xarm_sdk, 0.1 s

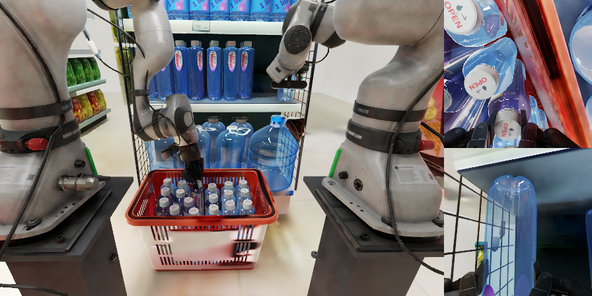R 562 -297 654, 92 -23 -33, 24 97 -1, 58. L 356 72 248, -9 -19 -98, 92 -40 0, 32. Camera -424 -3 735, 92 -2 -39, -2 -100 1
right.set_servo_cartesian([562.2, -297.3, 654.5, -177.8, 71.0, 168.3])
right.set_gripper_position(551)
left.set_servo_cartesian([355.8, 71.8, 247.6, -179.7, 12.0, 66.5])
left.set_gripper_position(308)

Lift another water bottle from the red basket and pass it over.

right.set_servo_cartesian([565.3, -297.2, 642.4, -176.9, 70.6, 169.3])
right.set_gripper_position(169)
left.set_servo_cartesian([354.1, 73.6, 245.7, -179.6, 12.0, 65.3])
left.set_gripper_position(0)
